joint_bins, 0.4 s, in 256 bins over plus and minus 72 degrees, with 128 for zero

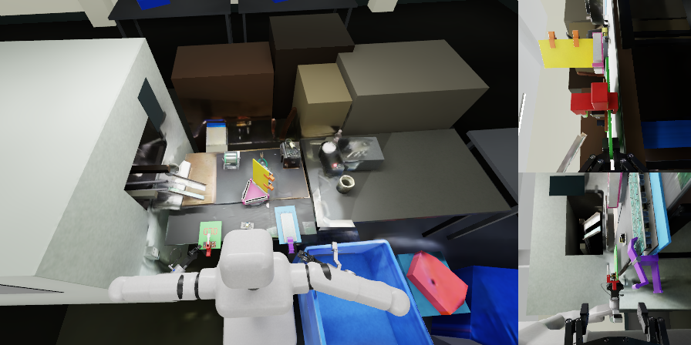R joints -55 68 -18 -93 106 11 71, 156 -249 67, 56 83 -2, -1 -1 -100, 61. L joints -10 75 93 -83 39 2 79, 245 304 18, 76 -65 -1, 0 1 -100, 4. Camera -110 -30 1330, 53 -2 -85, -6 -100 -2

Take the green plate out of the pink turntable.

128 128 128 128 128 128 128 226 133 124 123 133 128 127 129 0
